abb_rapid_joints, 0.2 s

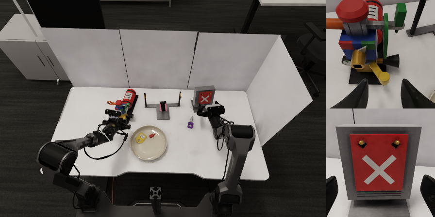R joints 0 118 -47 -13 -57 6, 497 -274 120, 96 17 -21, 17 -98 -1, 94. L joints -24 87 -33 -36 -16 29, 365 205 122, 76 -13 -64, -17 -99 0, 35. Camera -153 -35 1028, 55 2 -83, 5 -100 1
T_ROB_R: MoveAbsJ [-0.1,118.4,-47.2,-13.0,-56.9,5.7], vmax, fine, tool0;
T_ROB_R: g_MoveTo 94.3;
T_ROB_L: MoveAbsJ [-23.8,87.5,-33.0,-35.8,-15.9,29.2], vmax, fine, tool0;
T_ROB_L: g_MoveTo 35.1;

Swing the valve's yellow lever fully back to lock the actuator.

T_ROB_R: g_MoveTo 94.6;
T_ROB_L: MoveAbsJ [-23.3,89.4,-33.6,-32.3,-16.9,25.9], vmax, fine, tool0;
T_ROB_L: g_MoveTo 29.9;
